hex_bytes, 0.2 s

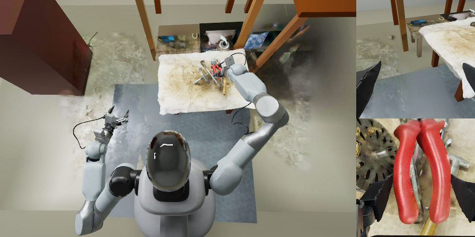R 277 1132 733, -12 84 53, 95 -6 31, 68. L -358 1053 437, 27 28 92, 96 2 -29, 92. Camera 1269, -1 94 33, 100 1 0

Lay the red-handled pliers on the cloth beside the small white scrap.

8E66E37AA7D8820841B4F800800800800800800000
